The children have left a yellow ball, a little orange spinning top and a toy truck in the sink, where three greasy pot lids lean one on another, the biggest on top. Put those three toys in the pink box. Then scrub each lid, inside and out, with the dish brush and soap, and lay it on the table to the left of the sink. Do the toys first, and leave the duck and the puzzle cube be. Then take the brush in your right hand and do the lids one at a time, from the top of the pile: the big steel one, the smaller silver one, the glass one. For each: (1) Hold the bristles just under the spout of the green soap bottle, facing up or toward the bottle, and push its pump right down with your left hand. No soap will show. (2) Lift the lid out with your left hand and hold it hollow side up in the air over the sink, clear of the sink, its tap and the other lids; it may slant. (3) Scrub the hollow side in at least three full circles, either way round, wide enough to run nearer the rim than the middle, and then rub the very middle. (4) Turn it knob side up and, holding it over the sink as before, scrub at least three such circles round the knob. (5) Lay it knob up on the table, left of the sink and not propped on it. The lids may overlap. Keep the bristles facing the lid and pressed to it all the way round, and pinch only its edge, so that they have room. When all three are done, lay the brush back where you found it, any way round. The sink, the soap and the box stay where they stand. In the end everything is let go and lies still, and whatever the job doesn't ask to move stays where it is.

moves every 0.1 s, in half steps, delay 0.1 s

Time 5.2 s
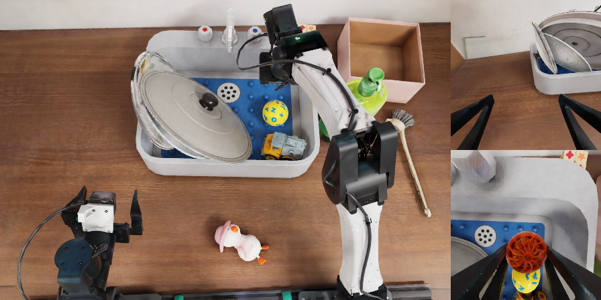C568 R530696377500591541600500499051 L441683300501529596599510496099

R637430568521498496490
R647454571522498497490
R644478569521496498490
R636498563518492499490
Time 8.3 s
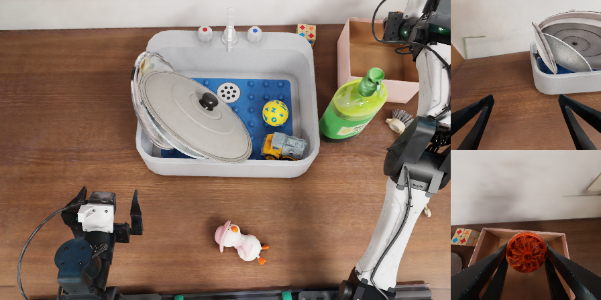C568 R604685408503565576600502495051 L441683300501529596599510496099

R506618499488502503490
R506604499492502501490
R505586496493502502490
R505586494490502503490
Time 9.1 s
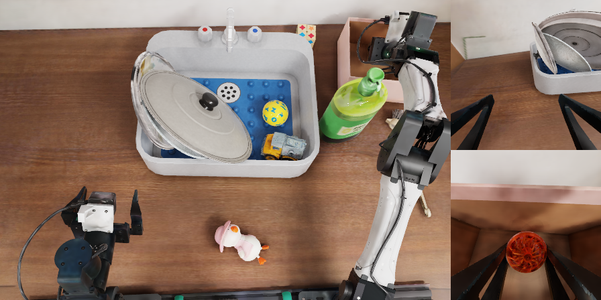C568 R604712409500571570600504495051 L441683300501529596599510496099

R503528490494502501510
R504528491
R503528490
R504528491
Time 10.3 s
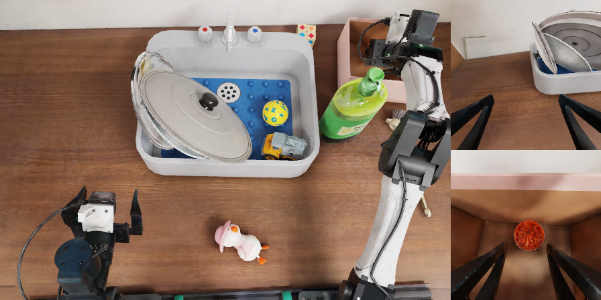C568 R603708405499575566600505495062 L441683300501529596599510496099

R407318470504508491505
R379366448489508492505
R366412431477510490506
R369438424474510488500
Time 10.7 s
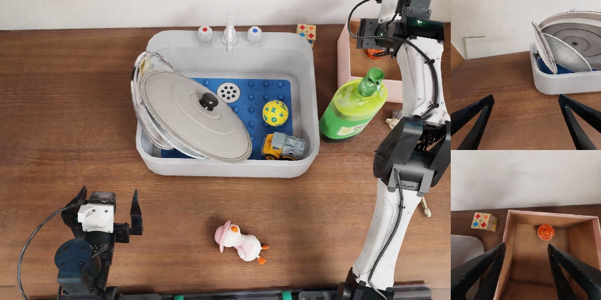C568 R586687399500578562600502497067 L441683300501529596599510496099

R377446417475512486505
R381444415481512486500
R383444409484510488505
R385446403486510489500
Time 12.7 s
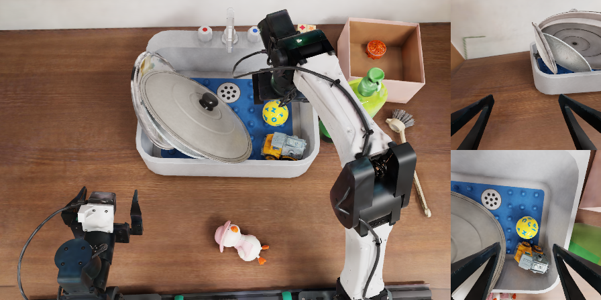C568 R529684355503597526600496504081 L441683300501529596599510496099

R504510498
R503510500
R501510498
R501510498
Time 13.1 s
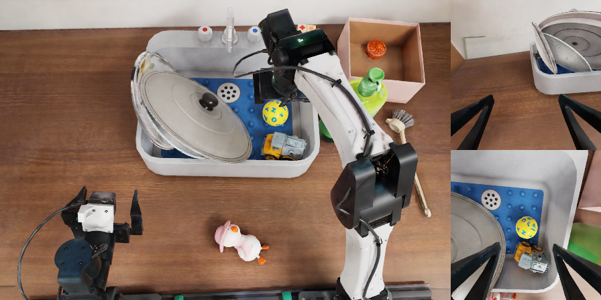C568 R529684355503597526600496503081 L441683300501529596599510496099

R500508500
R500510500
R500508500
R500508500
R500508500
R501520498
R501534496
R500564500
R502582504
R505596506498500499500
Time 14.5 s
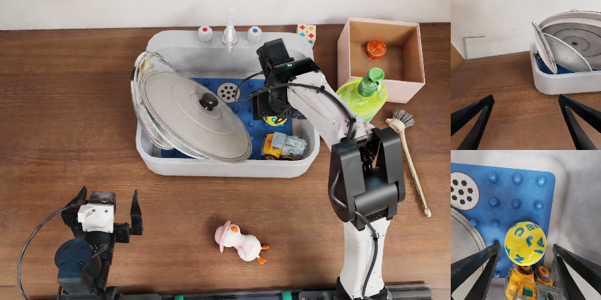C568 R530707356504597524600496502082 L441683300501529596599510496099

R502524511
R498512509503498500460
R497508508503498500460
R500510503501498498460
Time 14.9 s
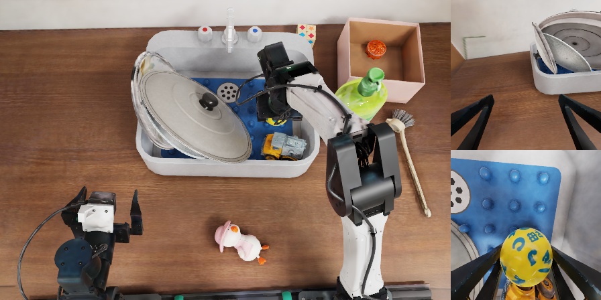C568 R531712357503597523600497502058 L441683300501529596599510496099

R502510504501498498460
R502508504500498497460
R502506504500498497460
R497486510504498498490
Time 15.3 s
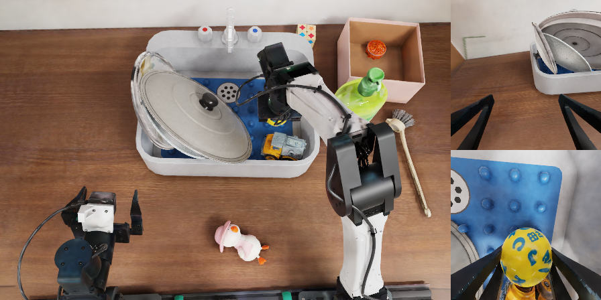C568 R531712357503597523600497502055 L441683300501529596599510496099

R491466518507500500490
R484430518512500501490
R477396520515500504490
R481366518516496502490
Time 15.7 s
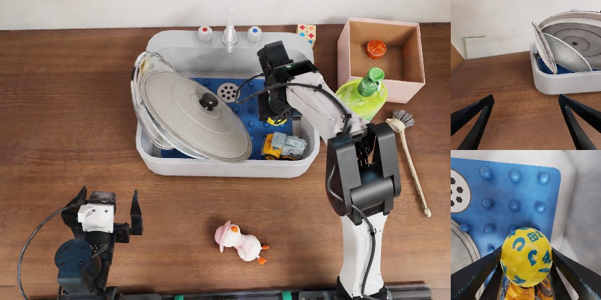C568 R531710357503597522600496503055 L441683300501529596599510496099

R480342517518492503490
R511336536524476498490
R542336554531460496490
R574368584537436491490
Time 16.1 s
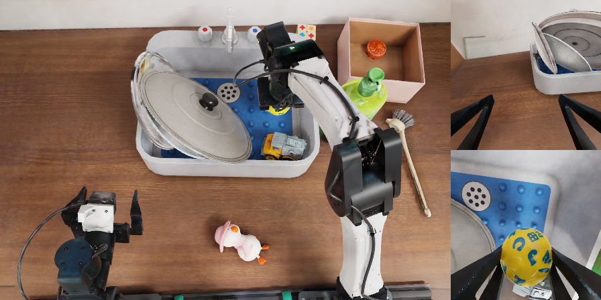C568 R530696359503597523599495509055 L441683300501529596599510496099

R600400606540420487490
R607414614544410485490
R599424615545404484490
R595446607543402480490
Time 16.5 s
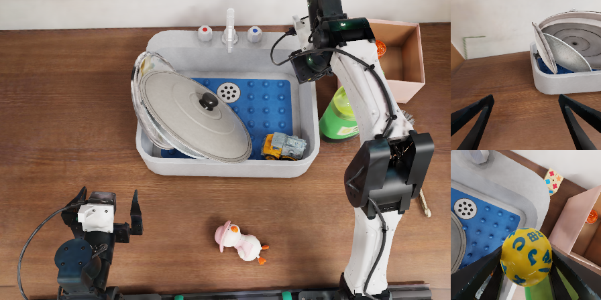C568 R550683376499591542591484538055 L441683300501529596599510496099

R594462601544402478490
R600468593554400475490
R604464588562400474490
R599462572565408474490
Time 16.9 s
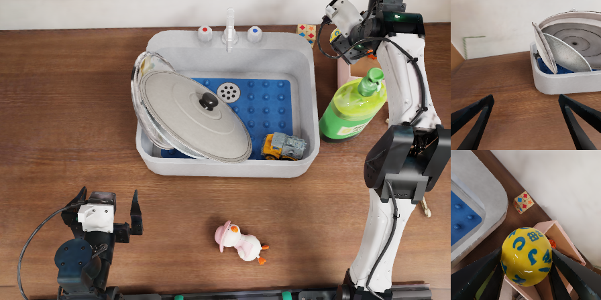C568 R572682393487580559566463565055 L441683300501529596599510496099

R590462560565416477490
R548474539545444487490
R515480524525468496490
R485474514515482504490
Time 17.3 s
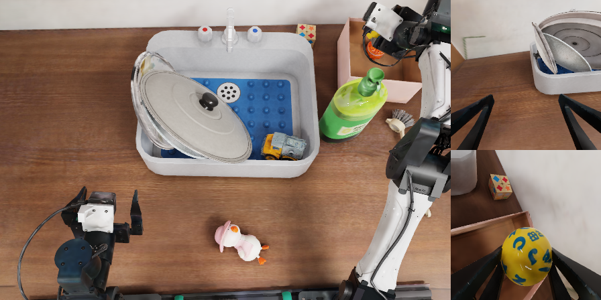C568 R593684402476566571540440569055 L441683300501529596599510496099

R470462513512486504490
R473460512512490504490
R476460512510490503490
R477462510510492503490
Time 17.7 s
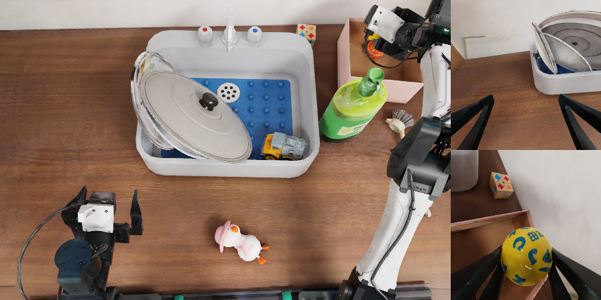C568 R593685402473565571538439570055 L441683300501529596599510496099

R476462509510492503490
R479470504508494503490
R485472504506496502490
R493474502
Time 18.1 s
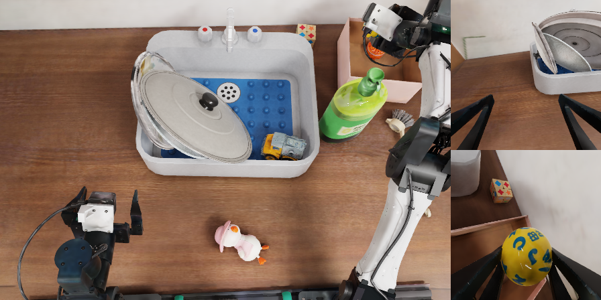C568 R590683403470563572537438569055 L441683300501529596599510496099

R500478503
R503486500
R501492498
R502494497
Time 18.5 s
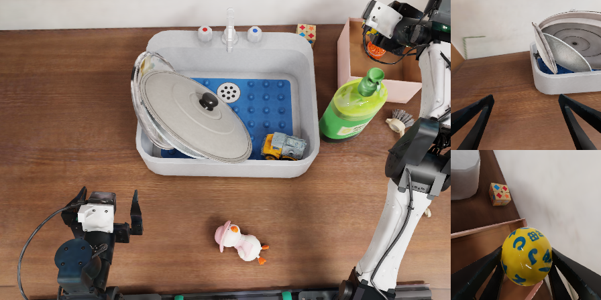C568 R590681404470561573536437568055 L441683300501529596599510496099

R502494497
R502494497
R501494498
R501494498
R501494498
R501494498
R501494498
R501494498
R501494498
R501496498
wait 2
R501504498
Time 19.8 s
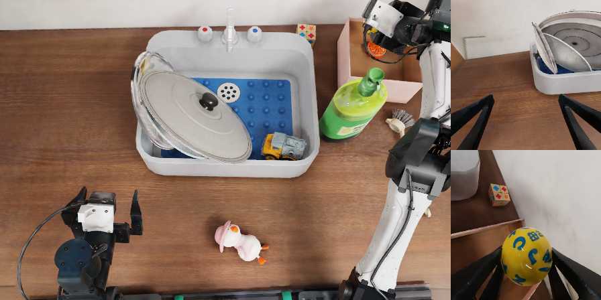C568 R590680404470561573536436568055 L441683300501529596599510496099

R501504498
R501504498
R503518500496500502490
R503534500493502502490
R504560501487502500490
R507590500482504501490
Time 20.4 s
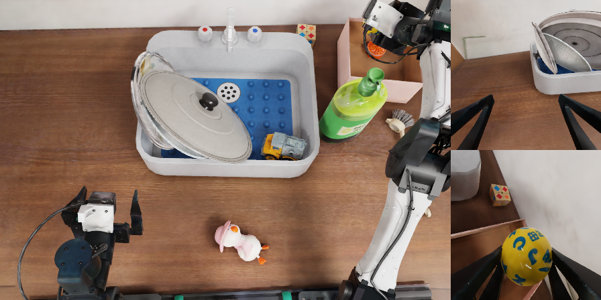C568 R590680403470562573537437569055 L441683300501529596599510496099

R504616505479502502490
R499642512476502502490
R490660510475500504490
R482660507478500503490
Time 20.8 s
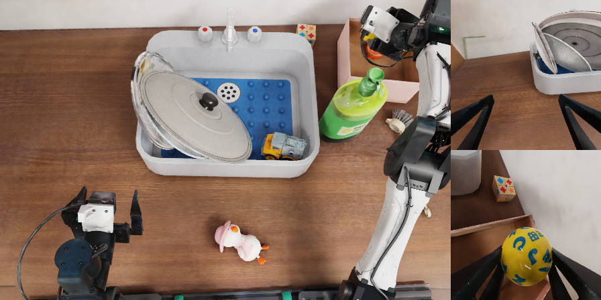C568 R590689403470566569538442572055 L441683300501529596599510496099

R479632504485498504490
R482618501488498503490
R485608496486498505490
R489602494485498504490
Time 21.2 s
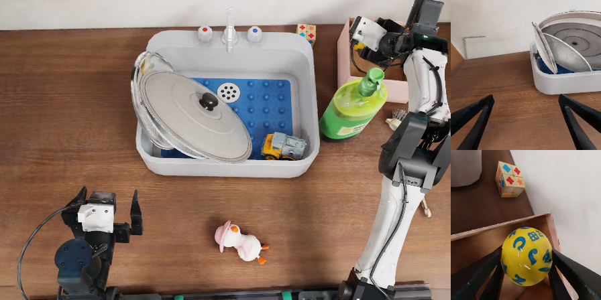C568 R588699405470568567537444574055 L441683300501529596599510496099

R490594493485500504521
R492584494488500503521
R491580496488498503517
R492578494488498503500
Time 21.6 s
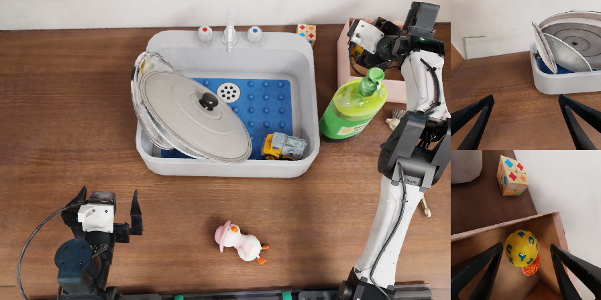C568 R588701404470569566538445574074 L441683300501529596599510496099

R492576494488498503500
R492566494490498503500
R496520499497498500500
R500478500504500498500
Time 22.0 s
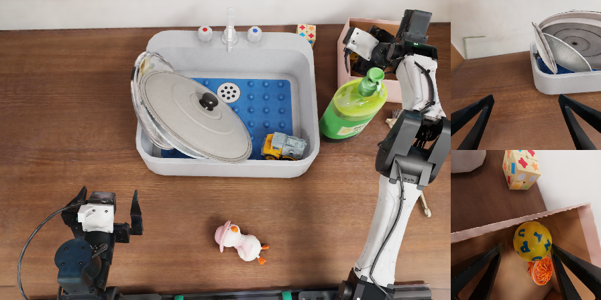C568 R587709404469571563538449577074 L441683300501529596599510496099

R505444496508500499500
R509414494511500498500
R510374490515500496500
R511338488519500494500
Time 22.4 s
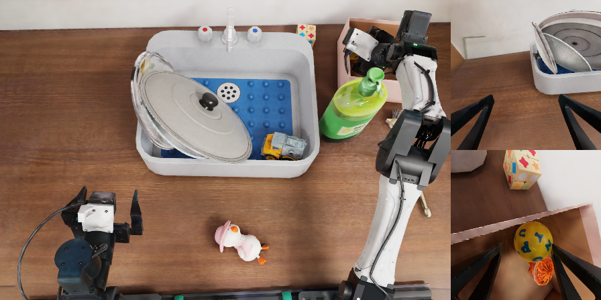C568 R587709403469571563538449577074 L441683300501529596599510496099

R486320482515506494500
R461320475510510493500
R428342463500516493500
R396370452489518494500
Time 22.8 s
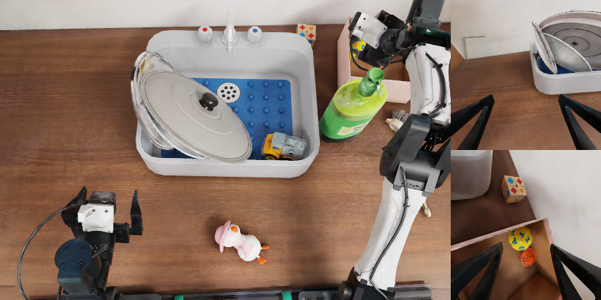C568 R584690400472571565539447575074 L441683300501529596599510496099

R378406436481518496500
R377428430481518496500
R386446412479514494500
R393454399479510494500
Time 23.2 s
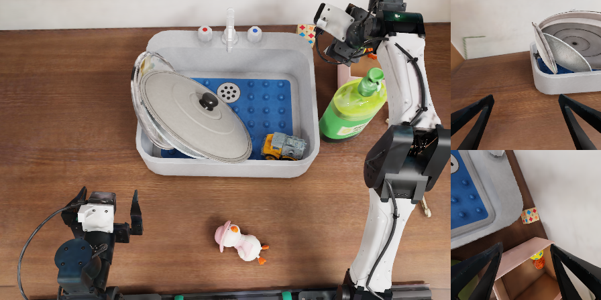C568 R560680390475580555540457581074 L441683300501529596599510496099

R406462382478502496500
R418466370480496497500
R434476355479490502500
R442482348478484506500
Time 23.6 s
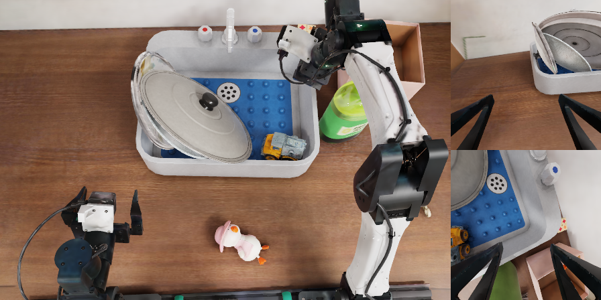C568 R543680373476588541537469588074 L441683300501529596599510496099

R456496339478482513505
R461506335476480522505
R480512354481486528500
R493512377486490532500
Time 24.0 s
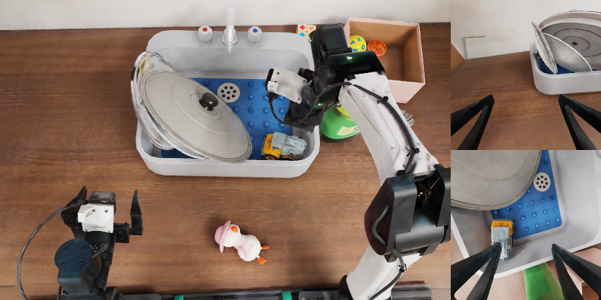C568 R535684346471593523530486594079 L441683300501529596599510496099

R501502426495496526500
R508494466501500518500
R505484494506500512500
R502480497507498508500
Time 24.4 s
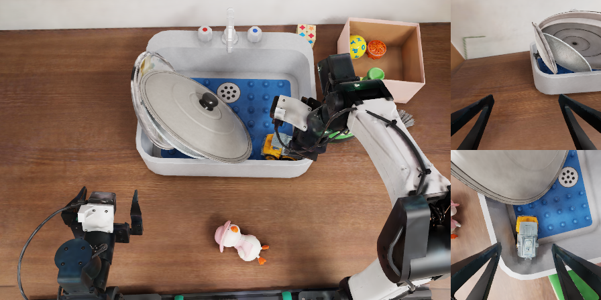C568 R535689331461591513529499596079 L441683300501529596599510496099

R501476498507498508500
R501476498508498506500
R501476498508498506500
R501476498508498506500
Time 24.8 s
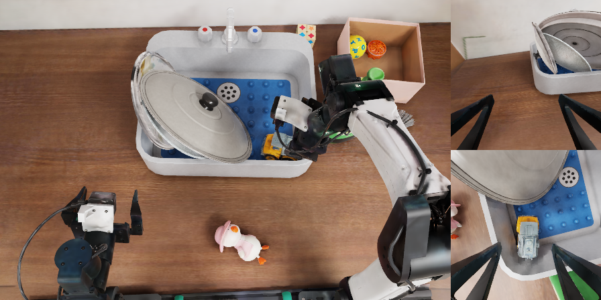C568 R535689331460591513529500596079 L441683300501529596599510496099

R501480498506498505500
R501486498
R501496498
R500500497
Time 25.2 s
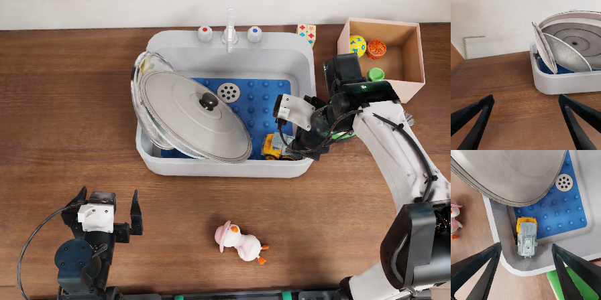C568 R535687331458589515528497596079 L441683300501529596599510496099

hold
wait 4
R497506510498500493500
R496512519494498485500
R496520532483500470500
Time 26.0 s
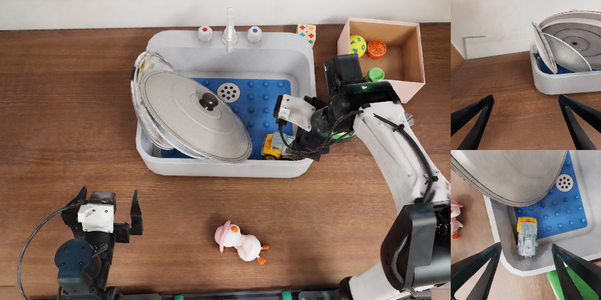C568 R535687331458589515528497596079 L441683300501529596599510496099

R495530544473500457500
R493538545467500450500
R497540543464500448500
R497550530470500457495
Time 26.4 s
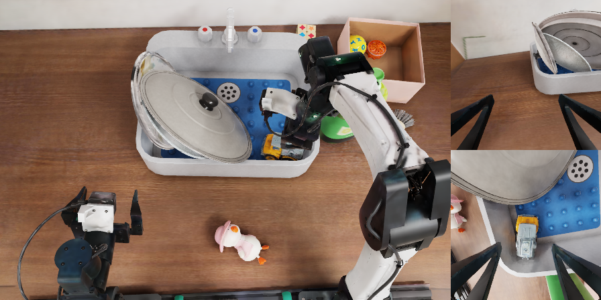C568 R533689334474597497525510596079 L441683300501529596599510496099

R494562521477498468495
R495580496482500481500
R495592484486500489500
R497592478489500492500
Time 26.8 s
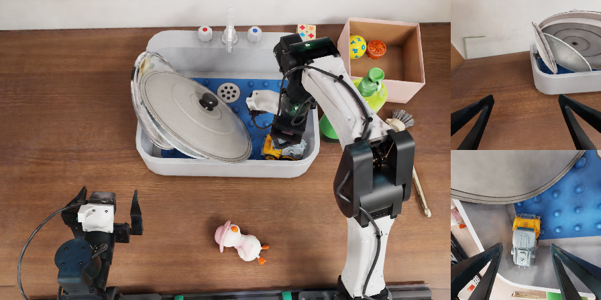C568 R531698335486598484525519595075 L441683300501529596599510496099

R498588476489500492500
R495574484493500492500
R496566485493500492500
R497554488493500492500
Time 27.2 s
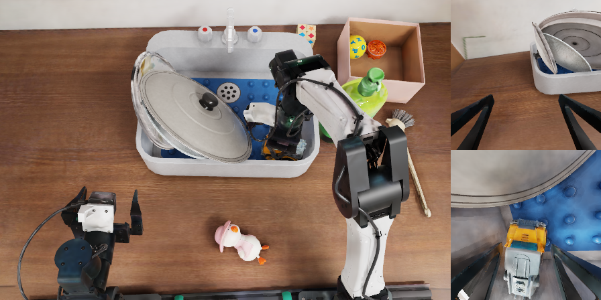C568 R530708333487598484525519595075 L441683300501529596599510496099

R500544490493500492500
R500536493492500494460
R502532491490500493460
R502532491490500493460
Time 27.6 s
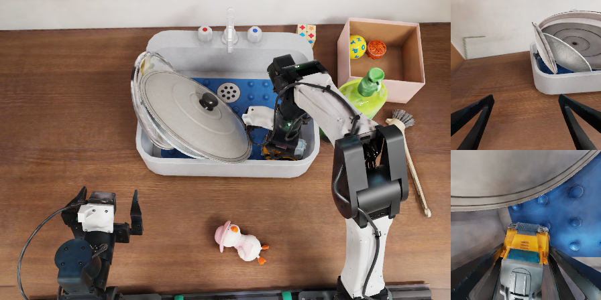C568 R530710333487598484525519595062 L441683300501529596599510496099

R502532494493500492460
R501530496493500492460
R500516503495500494490
R500502513498500496490
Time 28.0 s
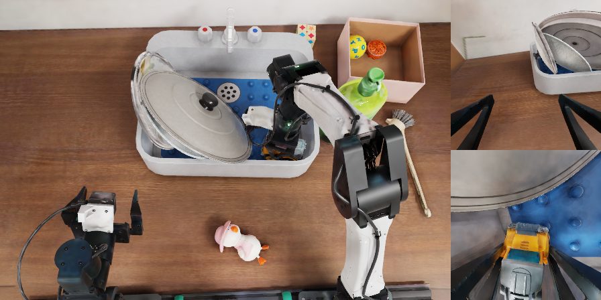C568 R530710333487598484525519595062 L441683300501529596599510496099

R504476521
R507452528504500498490
R510416530507502498490
R512390534510504497490
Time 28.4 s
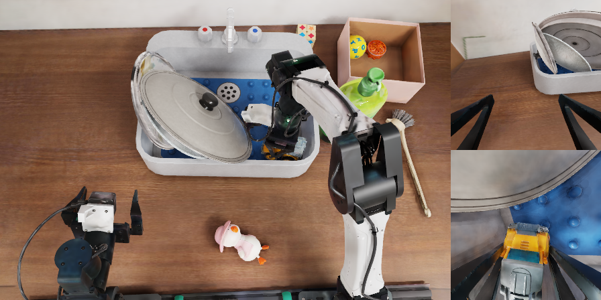C568 R529707333488597480525522594062 L441683300501529596599510496099

R517384558521516496490
R522390580531528496490
R535410617546546495490
R543428643556560495490
